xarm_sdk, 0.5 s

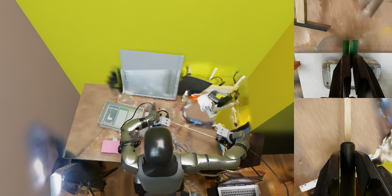R 159 -377 98, 20 38 -90, 88 -47 -1, 18. L 280 -24 38, -6 -22 -97, -96 29 0, 4. Camera -143 41 1156, 50 1 -87, -3 -100 -2
right.set_servo_cartesian([159.5, -377.2, 98.4, -179.6, -25.6, 61.9])
right.set_gripper_position(188)
left.set_servo_cartesian([280.1, -23.5, 37.5, -179.9, -13.0, -107.0])
left.set_gripper_position(38)

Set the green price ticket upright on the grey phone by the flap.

right.set_servo_cartesian([159.7, -377.2, 98.7, -179.7, -25.6, 62.0])
right.set_gripper_position(0)
left.set_servo_cartesian([279.3, -23.0, 41.2, -179.9, -12.9, -107.3])
left.set_gripper_position(0)
